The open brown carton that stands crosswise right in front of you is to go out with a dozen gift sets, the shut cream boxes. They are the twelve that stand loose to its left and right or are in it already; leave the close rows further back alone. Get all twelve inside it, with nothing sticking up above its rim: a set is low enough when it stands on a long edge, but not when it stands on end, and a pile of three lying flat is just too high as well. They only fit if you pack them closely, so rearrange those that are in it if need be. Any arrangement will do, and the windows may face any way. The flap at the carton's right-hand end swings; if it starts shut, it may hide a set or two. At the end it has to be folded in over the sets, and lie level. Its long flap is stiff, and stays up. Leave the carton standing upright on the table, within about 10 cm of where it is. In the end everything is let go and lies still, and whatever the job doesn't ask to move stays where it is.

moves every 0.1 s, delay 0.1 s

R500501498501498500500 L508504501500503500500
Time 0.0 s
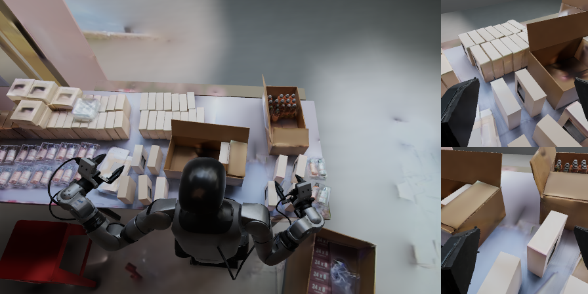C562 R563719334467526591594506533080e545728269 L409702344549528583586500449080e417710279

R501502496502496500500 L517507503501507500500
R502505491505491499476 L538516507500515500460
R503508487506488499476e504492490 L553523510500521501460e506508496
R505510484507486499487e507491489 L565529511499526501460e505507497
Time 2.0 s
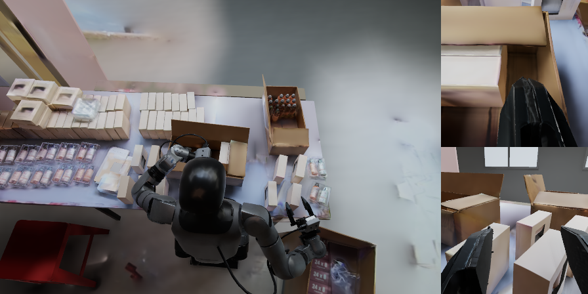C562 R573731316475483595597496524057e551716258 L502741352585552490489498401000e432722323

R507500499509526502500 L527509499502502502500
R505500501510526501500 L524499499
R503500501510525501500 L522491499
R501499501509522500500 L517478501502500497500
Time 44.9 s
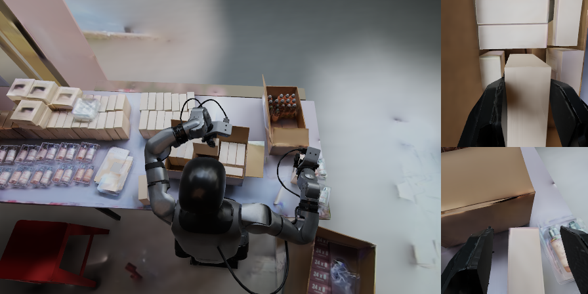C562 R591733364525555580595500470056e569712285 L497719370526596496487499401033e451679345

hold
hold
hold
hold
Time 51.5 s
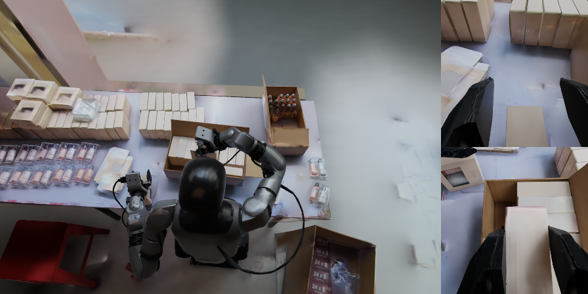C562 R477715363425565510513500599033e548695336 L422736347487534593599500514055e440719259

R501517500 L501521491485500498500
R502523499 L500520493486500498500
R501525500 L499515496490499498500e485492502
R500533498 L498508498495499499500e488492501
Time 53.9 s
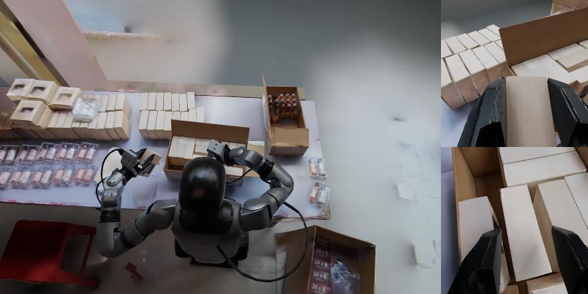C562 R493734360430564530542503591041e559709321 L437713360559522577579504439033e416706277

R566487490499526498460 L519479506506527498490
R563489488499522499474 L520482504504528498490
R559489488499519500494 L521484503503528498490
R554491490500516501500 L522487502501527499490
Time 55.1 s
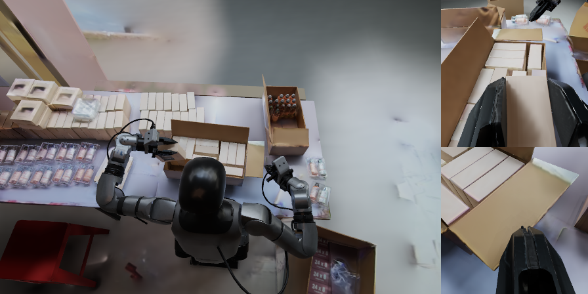C562 R551734352449545574583503556000e566712274 L465708358594534500499504400033e413697311

R508540499515495509500 L521525494495510518490
R499536498511494508500 L514517497498506513490
R495532495507495506500 L508509499500503509490
R496521494502496502500 L502501502501501504490
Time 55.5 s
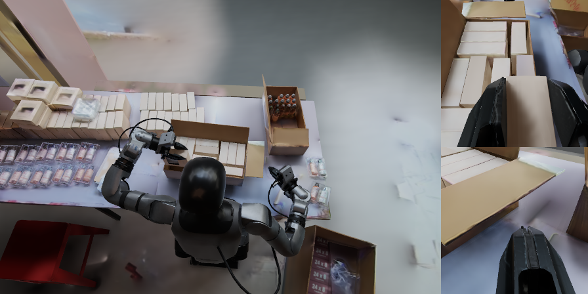C562 R554744354443525578580499559000e559722277 L471716355586549488488497401033e415698316

R496513493 L500496504
R497507494498498500500 L499494505
R497505495 L499493505503499499490
R497505495497499501500 L499492505503499499490
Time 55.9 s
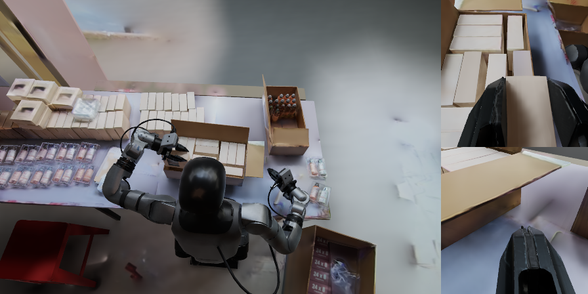C562 R554746354442524578580498560000e558724278 L471717355585551487486497401033e415698317

R497505495497499501500 L499492505503499499490
R498503496 L499493504503499499490
R499501498 L500495503
L500496502
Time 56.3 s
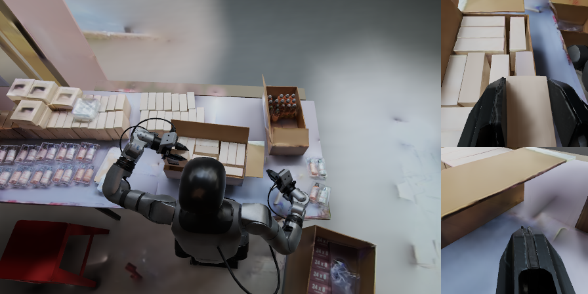C562 R553747353441525577579500561000e558724278 L471716356585551488487499401033e415698317

L500498501
hold
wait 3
R495498500
R490497501 L500501499
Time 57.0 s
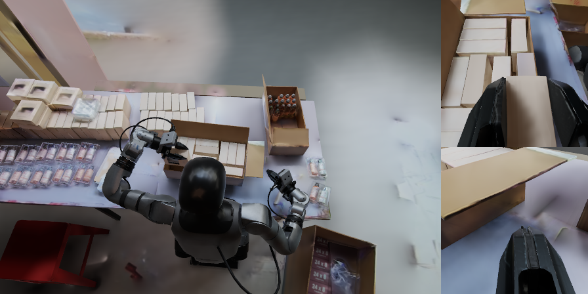C562 R552747352441525576579501561000e558723277 L471715356586550489487499401033e415698317

R481489502500499499500 L500505497
R474483503499498498500 L500508496
R474472502497493496500 L501512496
R478464502495490495500 L501514498
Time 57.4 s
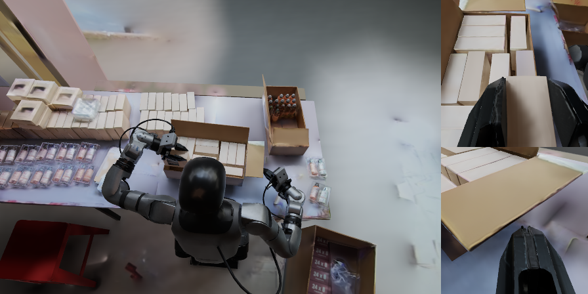C562 R546742353440529575578499562000e560720276 L471718355586550489488499401033e415699316

R476460502493486494500 L501521499
R476462503492486493500 L501526499
R471470504492486492500 L501535499e501512497
R466478503492486491500 L501539498e502514498
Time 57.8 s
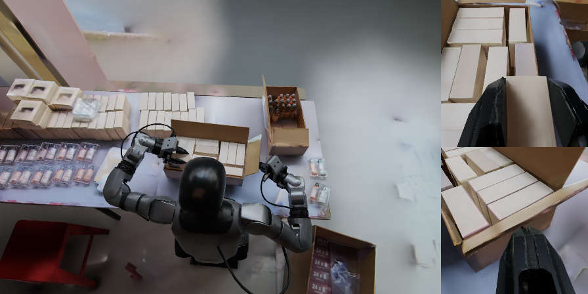C562 R537728355430541559564499577000e568713282 L471726355586550489488500401033e415702315

R462492503492485490500 L501539497
R460504502492485490500 L501535497
R464519502492486490500e496502540 L501526498
R468529501492486489500e491506537 L501520498
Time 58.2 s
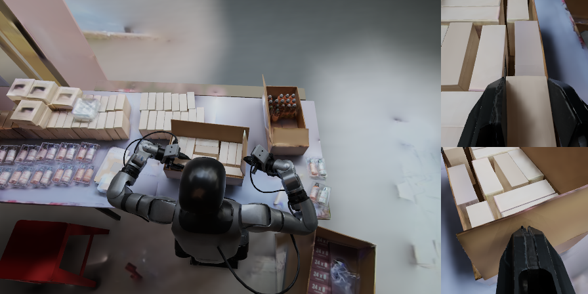C562 R522726357425553541547499588000e571709294 L471737355586550490488500401033e416707314

R480535502494490490500 L501513498
R489535503496493491500 L501508498
R496529503498497495500 L501505498
R498521504501499497500 L501503497
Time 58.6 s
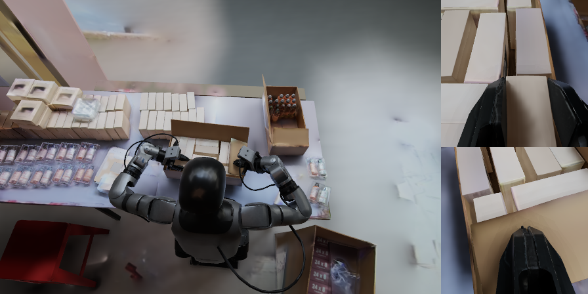C562 R515738356427562528537502593000e569711302 L471740355586550490488500401033e417708314

R500512505 L502502497499501500514
R502510503 L502501497499501500508
R504510502498502498500 L502495497499501500505
R505509502498503498500 L501489497
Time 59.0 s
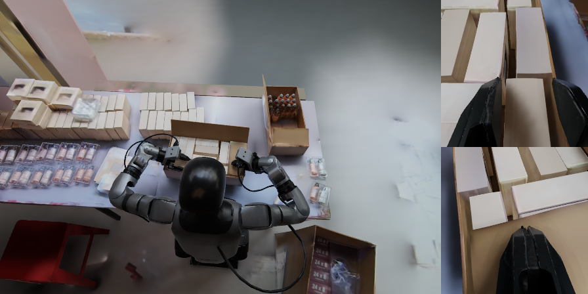C562 R514738357425560529535499594000e568712303 L471739355586550490488500401041e416708314

R505506502498503498500 L494483502499496495500
R505503502498503499500 L487479507500492491500
R505493501499503500500 L469483509501484484500
R506483501499504502500 L455486511502479480500
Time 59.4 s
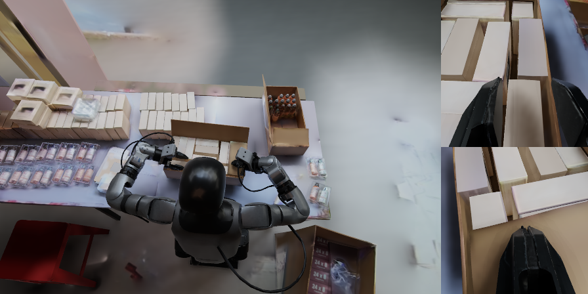C562 R515738357426560529536500593000e569711301 L466734356590543497497499400040e415706311

R517476500501509503500 L442486507504476482516
R524469500503513505500 L437484503506475486516
R539471499505520506500 L434485495505476494509
R547471498506523506500 L434485491503478499500
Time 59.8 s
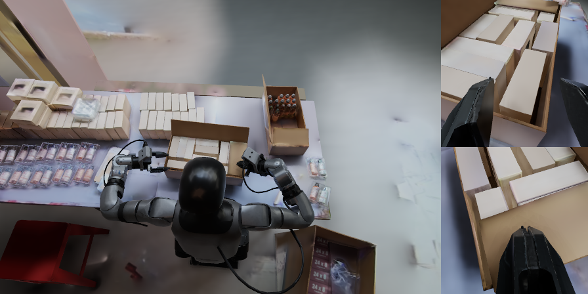C562 R523732354428559537549505587000e570709293 L445732356593527525527497404055e412704302

R555472497510525507540 L447486492502483504500
R559469498513525507540e490506451 L459487495501487505500
R562472493515525508540e482513451 L479491498500494503500
R565473490517525507526 L490495500500497501500
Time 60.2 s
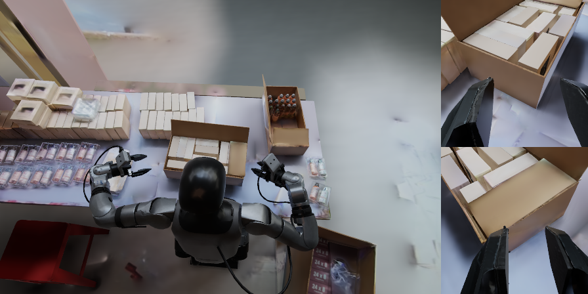C562 R541726349437547561572506569044e568709276 L429728354586531540543500409055e411700297

R556480490514520504513 L497499499
R542485492511515502500 L498501499
R524491496507508499500 L499502499
R514496498504505499500 L499502499
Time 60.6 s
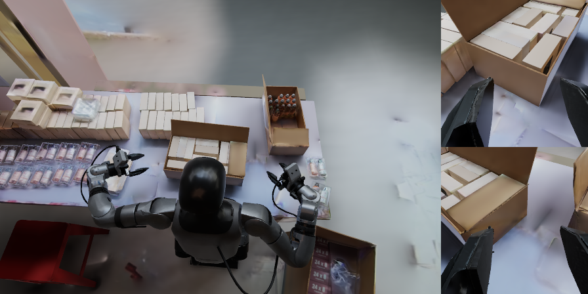C562 R555721344448535578583502555056e562712267 L429728354586530541543500410055e411699296

R507499500 L499502499
R506500500 L499502498
R506501500 L500502499
R506501500
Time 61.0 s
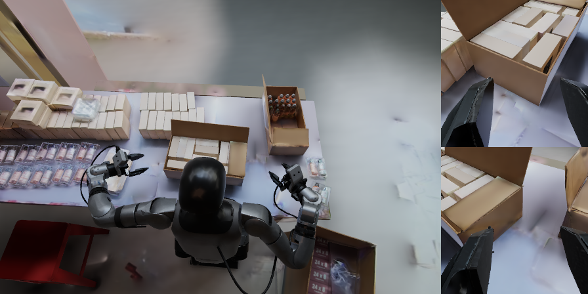C562 R555720344449534579584501554056e561713266 L429728354586531541543500410055e411699296

R504500500
R502500500
hold
hold
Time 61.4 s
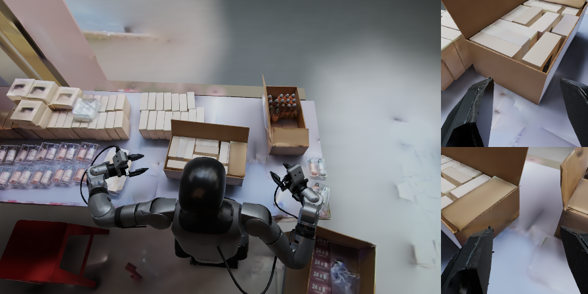C562 R556720344450534579584500554056e561713266 L429728354586531541543499410055e411699296

hold
hold
hold
hold
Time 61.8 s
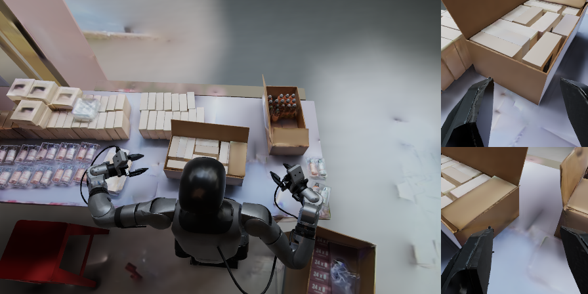C562 R556720344450534579585500553056e561713266 L429728354586531541543499410055e411699296

hold
hold
hold
hold
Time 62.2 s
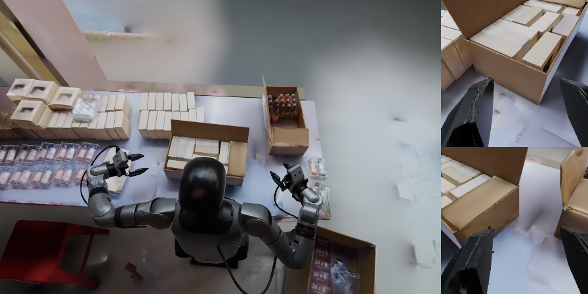C562 R556720344450534579585500553056e561713266 L429728354586531541543499410055e411699296

hold
hold
hold
hold
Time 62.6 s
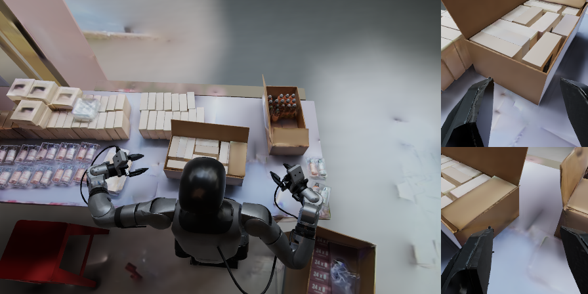C562 R556720344450534579585500553056e561713266 L429728354586531541543499410055e411699296

done
